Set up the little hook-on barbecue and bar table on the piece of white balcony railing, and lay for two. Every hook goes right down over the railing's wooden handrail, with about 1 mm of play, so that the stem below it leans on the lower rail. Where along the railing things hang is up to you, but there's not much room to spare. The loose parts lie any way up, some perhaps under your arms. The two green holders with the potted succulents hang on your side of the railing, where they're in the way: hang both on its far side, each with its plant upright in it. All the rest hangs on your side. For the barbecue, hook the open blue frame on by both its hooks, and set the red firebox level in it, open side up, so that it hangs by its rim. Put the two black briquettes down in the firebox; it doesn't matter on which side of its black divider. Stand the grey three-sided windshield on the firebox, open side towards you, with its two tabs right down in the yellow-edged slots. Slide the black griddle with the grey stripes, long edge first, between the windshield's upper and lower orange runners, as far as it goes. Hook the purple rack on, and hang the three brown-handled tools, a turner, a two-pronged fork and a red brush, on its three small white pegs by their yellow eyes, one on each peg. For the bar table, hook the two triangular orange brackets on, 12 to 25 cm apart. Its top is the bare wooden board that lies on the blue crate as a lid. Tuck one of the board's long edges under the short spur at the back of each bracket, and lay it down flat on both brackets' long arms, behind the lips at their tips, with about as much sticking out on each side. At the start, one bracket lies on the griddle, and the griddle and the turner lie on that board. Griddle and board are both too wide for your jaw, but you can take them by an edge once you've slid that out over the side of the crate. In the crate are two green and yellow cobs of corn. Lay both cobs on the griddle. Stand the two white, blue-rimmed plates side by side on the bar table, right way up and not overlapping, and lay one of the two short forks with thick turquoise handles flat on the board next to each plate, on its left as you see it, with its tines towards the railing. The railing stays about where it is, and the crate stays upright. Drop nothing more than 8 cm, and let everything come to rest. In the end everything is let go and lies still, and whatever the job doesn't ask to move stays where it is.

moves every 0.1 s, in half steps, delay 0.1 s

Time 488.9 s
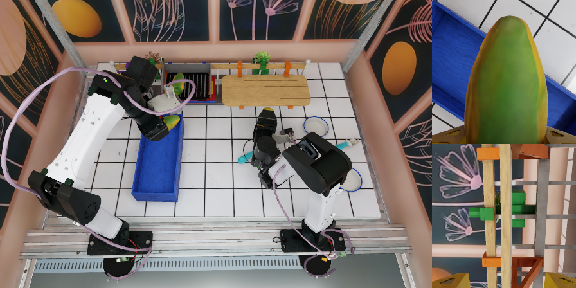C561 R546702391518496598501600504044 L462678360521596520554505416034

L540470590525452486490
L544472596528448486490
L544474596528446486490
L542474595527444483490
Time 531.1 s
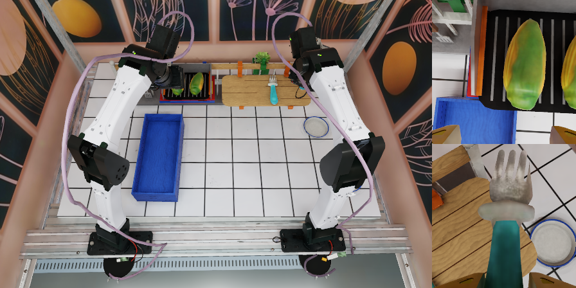C561 R574675402532579552586500448026 L465672399499584554600498505048

R433486519504480497490
R432486516505480498490
R414482520505476498490
R431486515505480498490
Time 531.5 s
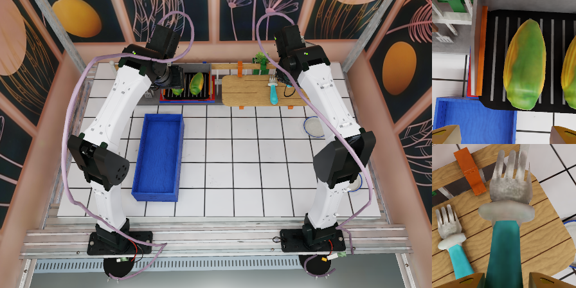C561 R563676405526579555591500458026 L465672399499584554600498505048

R431486515505480498490
R430488512505480498490
R411486514507476499490
R429486510507480499490
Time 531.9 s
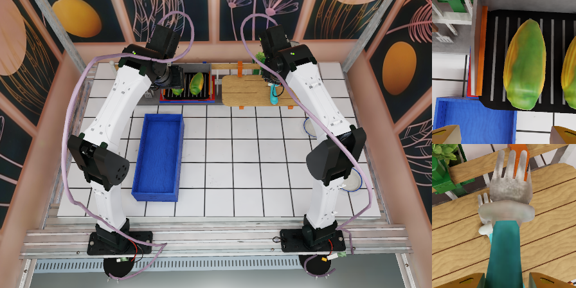C561 R552676407519579558595500468026 L465672399499584554600498505048

R428486507507480499490
R426484508507480499490
R408482510509478500490
R426486506506482501490
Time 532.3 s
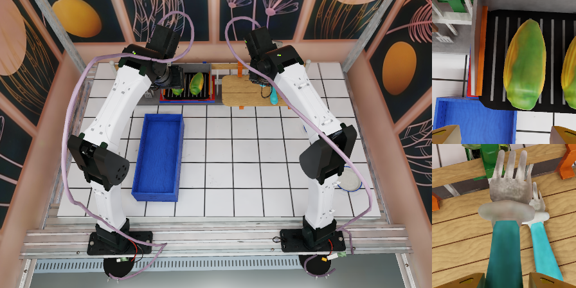C561 R541676407513579560598500479026 L465672399499584554600498505048

R427490504508482502490
R427488504510482503490
R410482506514478503490
R420480509515482506490
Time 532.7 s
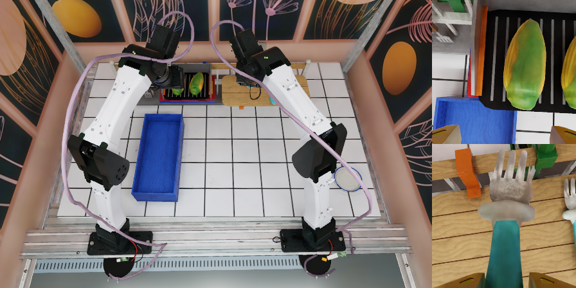C561 R532677407508579560599500487026 L465672399499584554600498505048

R425498512515484506490
R432512516513486505490
R432526516512488504490
R443524513510490503490
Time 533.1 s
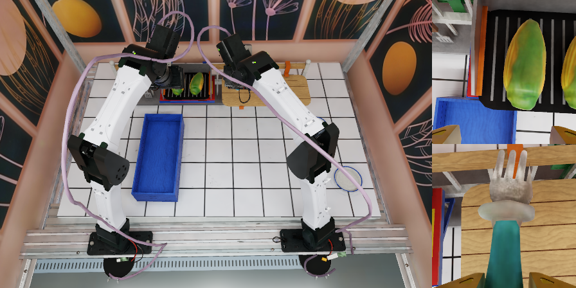C561 R520679406501578562600501497026 L465672399499584554600498505048

R454530514510492503490
R465530515512494504490
R472528514512496504490
R473504513512496507490
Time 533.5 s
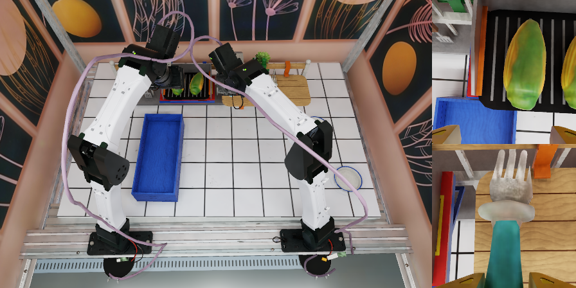C561 R516688406500579561600499501026 L465672399499584554600498505048

R479484514514498508490
R485480515514498508490
R493488512512500504490
R499492511510500503490
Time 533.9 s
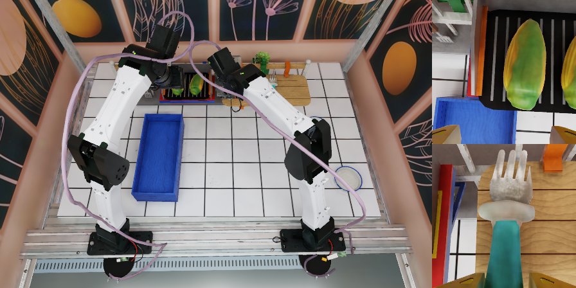C561 R515691406499579561600500502026 L465672399499584554600498505048

R501488512510502503490
R501486514510502503490
R503484515512502504490
R501484514512502504490
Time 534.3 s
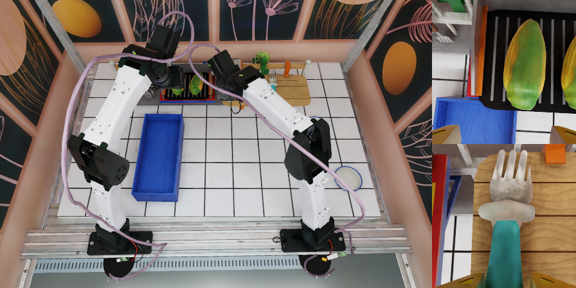C561 R515694406500580560600499502026 L465672399499584554600498505048

R499482511512502504490
R498474512512502504490
R498470512513502505490
R498470512513502505490
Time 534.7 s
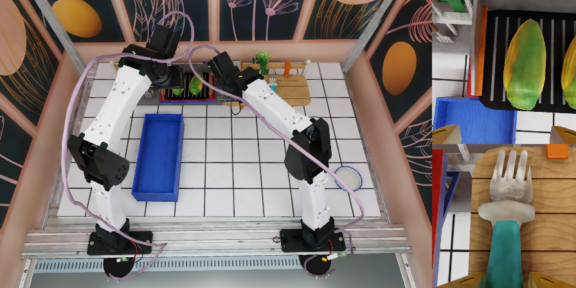C561 R515695406500580560600498502026 L465672399499584554600498505048

R498472512512502504490
R499472511512502504490
R502476508508502502490
R504478505508502502490
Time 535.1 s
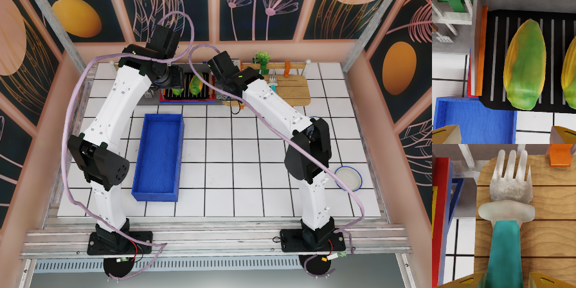C561 R515694407499579561600499502026 L465672399499584554600498505048

R505480503
R506482501
R504486500
R503494499
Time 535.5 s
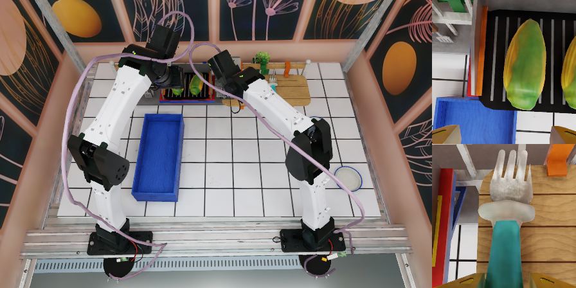C561 R515692408499577564600501502026 L465672399499584554600498505048

hold
hold
hold
R501504498
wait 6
R500504500
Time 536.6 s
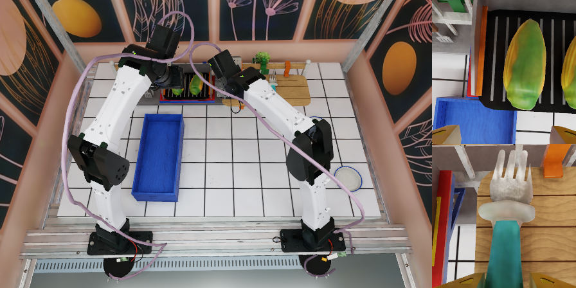C561 R515692407499577564600500501026 L465672399499584554600498505048

R500508500
R501516503
R501518503
R500512504
R499508506
